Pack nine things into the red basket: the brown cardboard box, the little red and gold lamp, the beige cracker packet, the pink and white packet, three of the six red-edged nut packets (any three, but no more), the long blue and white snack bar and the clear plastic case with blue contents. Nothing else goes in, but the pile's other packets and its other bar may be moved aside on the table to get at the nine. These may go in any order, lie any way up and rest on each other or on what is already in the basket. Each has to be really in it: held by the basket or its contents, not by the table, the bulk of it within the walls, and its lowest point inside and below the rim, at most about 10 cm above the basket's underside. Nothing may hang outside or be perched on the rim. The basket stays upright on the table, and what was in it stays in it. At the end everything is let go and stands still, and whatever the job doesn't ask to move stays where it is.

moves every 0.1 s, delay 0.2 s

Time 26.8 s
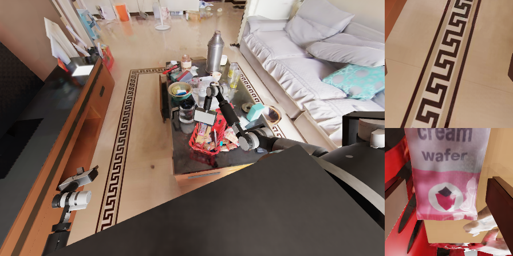C555 R519694377491596474594500467047e571641329 L340711315471569566591499541075e390662185 E477554

hold
R501489503
R502478506
R503479506503511499515
R504483504505521499515
R511490498506526499500
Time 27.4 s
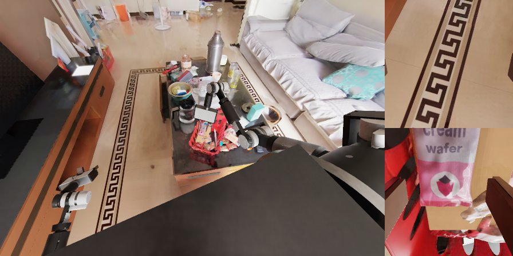C555 R520689379490596475593500464052e571640329 L340711315471569566591499541075e390662185 E477554

R517494495508531499500
R527496491508532499500
R536497488507532498500
R545498485507532498500
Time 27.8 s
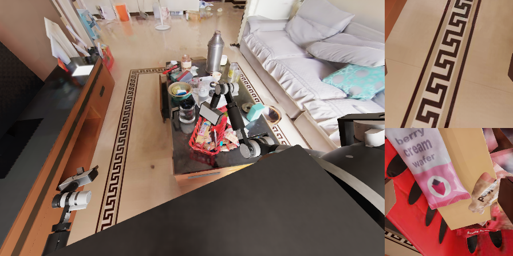C555 R526684378485598492569505428061e573647318 L340711315471569566591499541075e390662185 E477554

R552499482508532499500
R556502481508532498500
R556503481507532498500
R550503484507532499500
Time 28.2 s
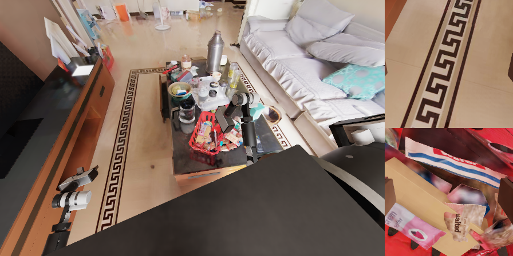C555 R544682373487599509531513406061e580656302 L340711315471569566591499541075e390662185 E477554

R544506485507532499500
R535507487507532498500
R527508489507532498500
R518509492507530499500
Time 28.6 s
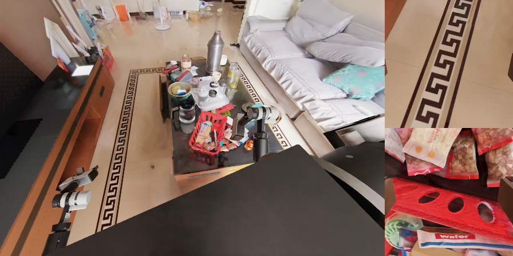C555 R569684366500596527476526406061e584660280 L340711315471569566591499541075e390662185 E477554

R511509494506527499500
R505507496504518499500e498499489
R500505498502511500500e507502498
R501502500501506500500
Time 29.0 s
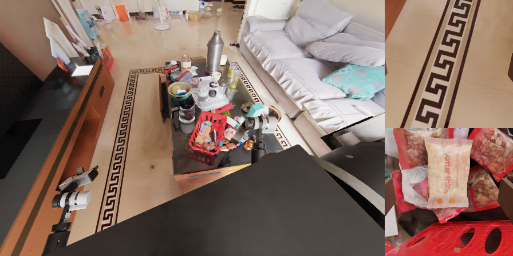C555 R577688362516593533439535429061e578659265 L340712318472569567592499539075e388663187 E477554

hold
hold
hold
R497509507501499499500
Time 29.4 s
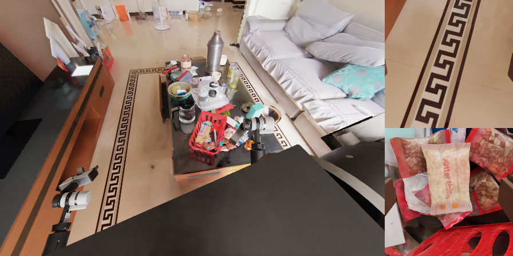C555 R577689361518593533434536434061e580660265 L340712318472569567592499539075e388663187 E477554

R494519514502497498500
R494526517502497498500
R496531518502497498500e516504505
R500528513e516504506
R505524510
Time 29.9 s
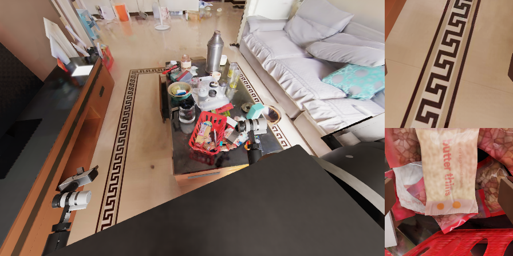C555 R575698368520591536437540433061e582660265 L340712318472569567592499539075e388663187 E477554

R504518507
R503513504
R502506502500500500495
R501501500500500500495
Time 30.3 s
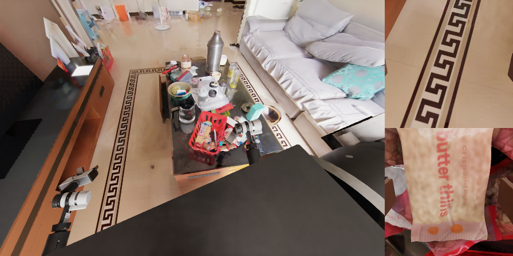C555 R576707372520591537438541433061e586661267 L340712318472569567592499539075e388663187 E477554

R500500500500500500489
R500500500500500500489
R500500500500500500489
R500500500500500500489
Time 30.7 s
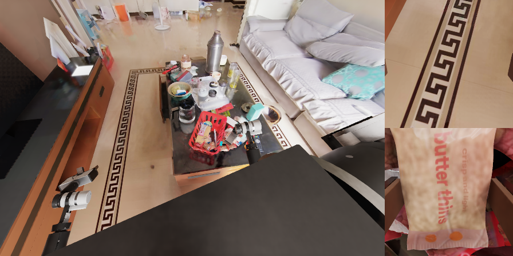C555 R576708372520591537438541433049e586661267 L340712318472569567592499539075e388663187 E477554

R500500500500500500489
R500500500500500500489
R500500500500500500489
R500501500500500500489
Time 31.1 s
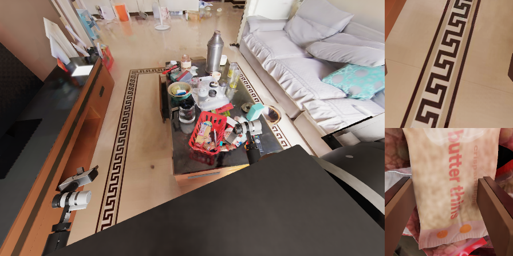C555 R576708372520591537438541433032e586661267 L340712318472569567592499539075e388663187 E477554

R500500500500500500489
R500500500500500500489
R500500500500500500490
R500500500500500500490
